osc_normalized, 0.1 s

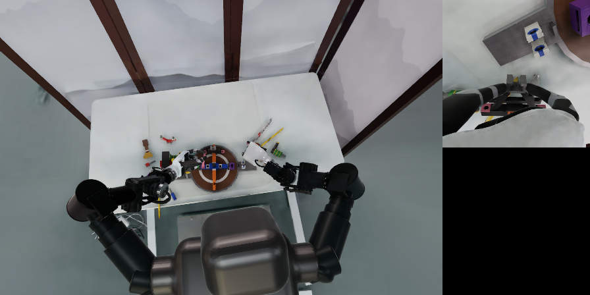R 439 -134 63, 25 -12 -96, 46 89 0, 21, tips -30 132 183, -35 170 191, -34 130 137, -57 133 135, -75 133 133. L 409 70 220, 25 -97 6, 83 18 -52, 25, tips 47 129 181, 54 170 189, 48 129 136, 70 130 131, 89 132 128. Camera 40 19 1244, 36 -2 -93, -8 -100 -2

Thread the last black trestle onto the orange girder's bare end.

[-0.030, -0.027, -0.002, 0.000, 0.000, 0.000, 1.00, 0.000, 0.000, 0.000, 0.000, 0.000, 0.000, 0.000, 0.000, 0.000, 0.000, 0.000, 0.000, 0.000, 0.000, 0.000, 0.000, 0.000, 0.000, 0.000, 0.000, 0.000, 0.41, 0.000, 0.000, 0.000, 0.000, 0.000, 0.000, 0.000, 0.000, 0.000, 0.000, 0.000, 0.000, 0.000, 0.000, 0.000]
